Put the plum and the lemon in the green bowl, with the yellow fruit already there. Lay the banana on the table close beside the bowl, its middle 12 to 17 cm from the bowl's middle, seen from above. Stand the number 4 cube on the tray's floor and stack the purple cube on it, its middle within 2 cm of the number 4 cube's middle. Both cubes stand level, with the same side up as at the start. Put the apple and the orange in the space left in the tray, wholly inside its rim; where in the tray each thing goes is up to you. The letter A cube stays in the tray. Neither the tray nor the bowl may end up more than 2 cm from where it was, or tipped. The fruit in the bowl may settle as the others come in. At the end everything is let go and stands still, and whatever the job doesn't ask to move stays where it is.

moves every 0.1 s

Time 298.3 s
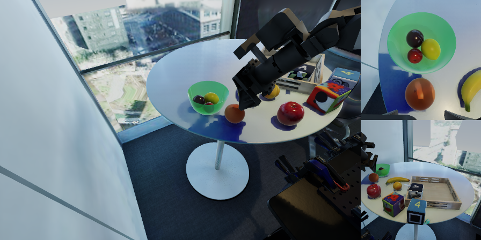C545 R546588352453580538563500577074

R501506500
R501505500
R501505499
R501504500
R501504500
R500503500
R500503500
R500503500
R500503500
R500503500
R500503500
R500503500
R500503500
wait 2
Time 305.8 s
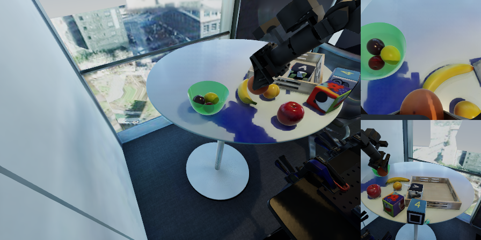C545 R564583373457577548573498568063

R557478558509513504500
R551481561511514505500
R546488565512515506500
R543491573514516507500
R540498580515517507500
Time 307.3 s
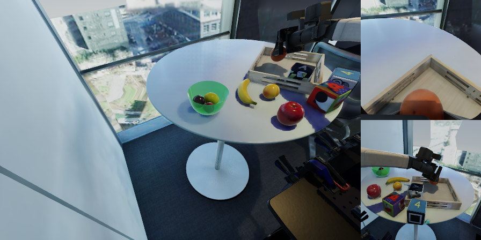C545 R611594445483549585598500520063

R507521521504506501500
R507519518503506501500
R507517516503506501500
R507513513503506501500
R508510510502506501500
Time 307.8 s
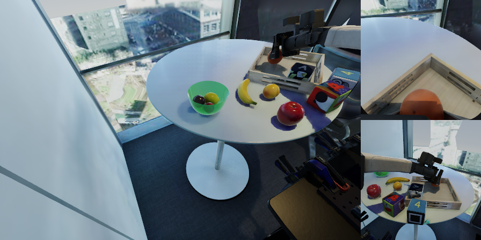C545 R611598448483549586598500519063

R508508509502505500500
R508507508502505500500
R508509507502505500514
R508510507501505500511
R507510505501505500508
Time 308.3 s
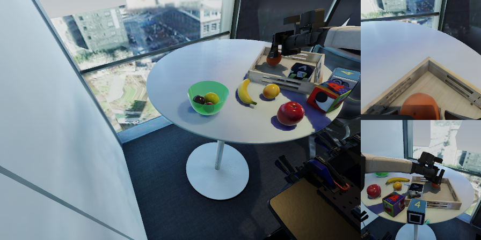C545 R611598450484546587598500518075

R505511503499504500500
R503508500
R501505499
hold
hold
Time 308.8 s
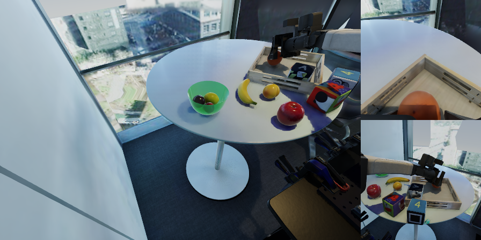C545 R613600451488547588599500514074

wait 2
R500493494
R501485490
R500469478498498499500
R499452466496497499500
R494435449494494498500
R488423438494492498500
R480429423490489496500
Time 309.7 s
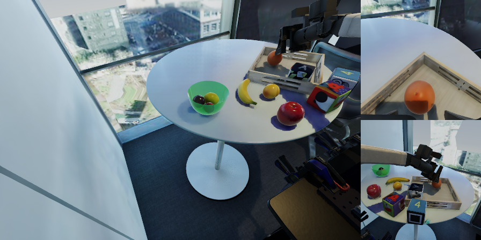C545 R614586439488552585599500514074

R476445414486486495500
R467469404480484493500
R463489397476482493500
R462505396474482493500
R465513397475483493500
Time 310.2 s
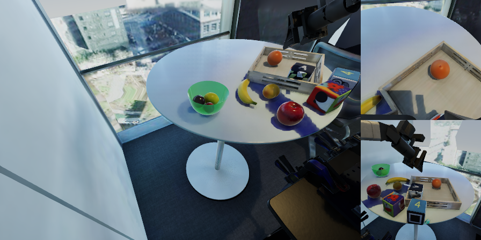C545 R604571414482563575597497526074

R468522411478485494500
R471529425482487495500
R472541441486489496500
R473550451488491497500
R477541464493494499500
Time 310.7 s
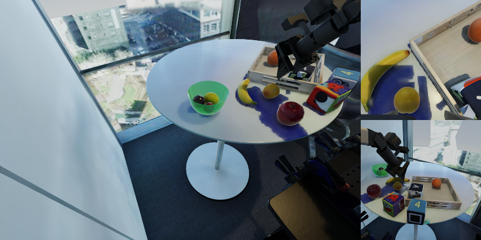C545 R592590386478582553591498541074

R478524478499496502500
R484503492504498504500
R489492498506499505500
R493487499506499504500
R495488497504499503500
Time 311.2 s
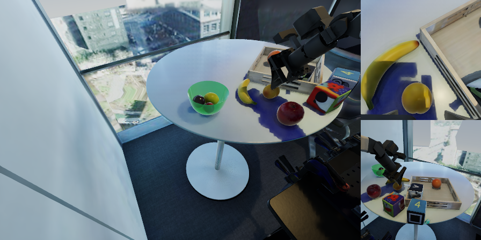C545 R588596384477583551591499542074

R496488494503499502500
R497489493503499502500
R497490494503499502500
R497492496
R497495499
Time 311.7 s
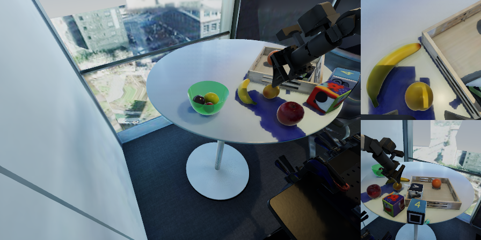C545 R588593383475581554591500542074

hold
R500503498
R500503498
R500503499
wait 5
R497509505
R494516510
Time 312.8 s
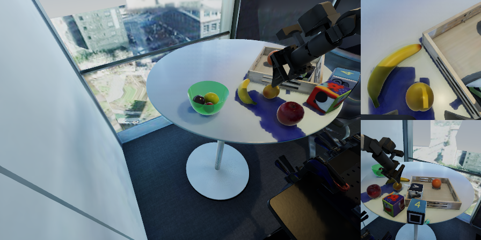C545 R587593383475580554590500543074

R492523514
R490531516
R491532514
R493529513
R494525511
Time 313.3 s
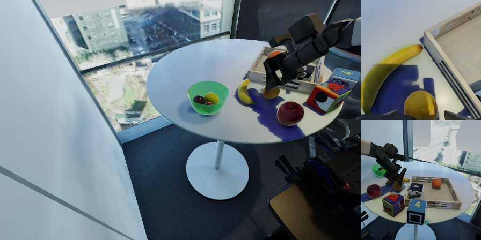C545 R585600386475580554590500543074

R496526509
R497524506
R498521504
R499516503
R499514502
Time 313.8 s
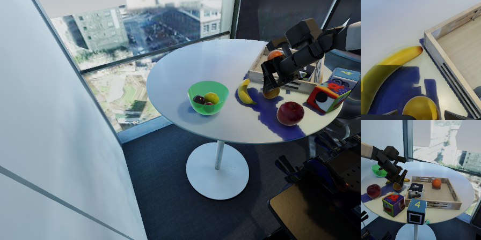C545 R584603388474579555590500543074

R500514502
R500514501497499499500
R500513500497499499495
R500508500498499499495
R500502500500500500489
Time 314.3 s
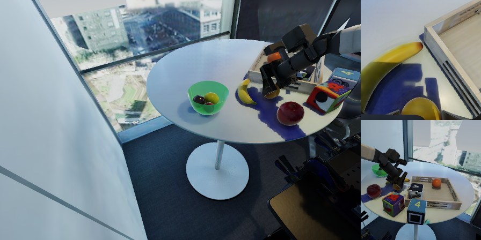C545 R584607389475581553590500543066

R500498501500500500489
R500497501500500500489
R500498501500500500489
R501498501500500500495
R501497501500500500489
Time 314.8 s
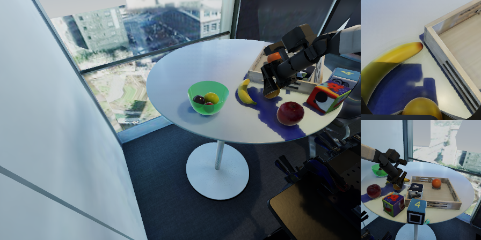C545 R584607389475581553590500543056

R501498501500500500495
R500498500500500500495
R496492503500500500495
R492486506500500500505
R487477510501499500500
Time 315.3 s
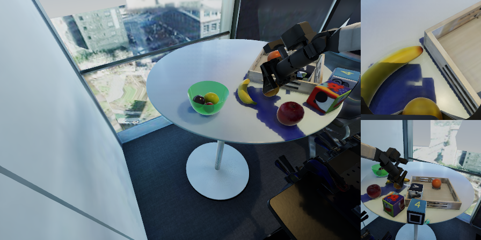C545 R583604391474580554590500543055

R483472510
R483475504499498499500
R486480500497497499500
R494493494495498498500
R500502492495499497500
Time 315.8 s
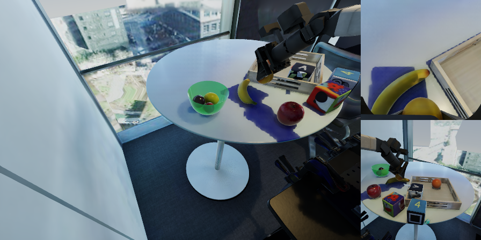C545 R576593396471577557589500545055

R503508491495500497500
R503508492495500497500
R501506494496500498500
R501504495497500499500
R500501496
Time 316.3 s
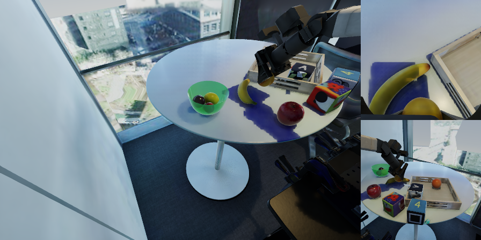C545 R577596394473580553589500545055

R499498498
R499498499
R499498500
R499497501
R499497501
R500497501
hold
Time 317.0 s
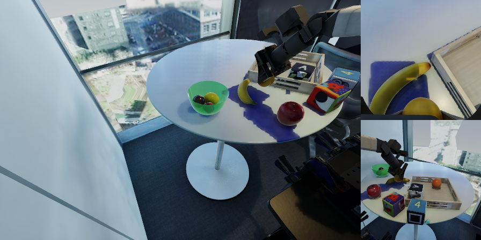C545 R577596394473580553589500546055

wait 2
R488492495
R476485490
R455473481502495501500
R442468474502491501500
R436471466502487501500
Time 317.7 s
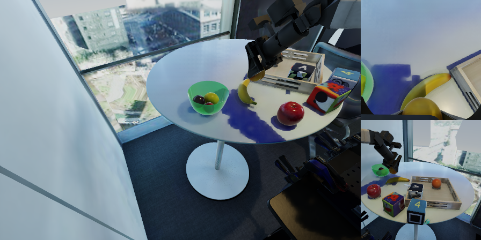C545 R560584388464576554585502553055

R438476461501485500500
R441485459501485499500
R441490460502484499500
R448504467502486499500
R454515474501488499500
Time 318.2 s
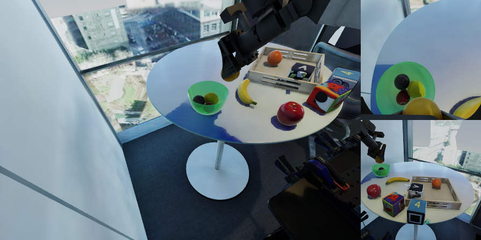C545 R532573371449571549571502571055

R467533489500491497500
R474543501501492497500
R483544511502494498500
R487540515503496500500
R488534513502496500500
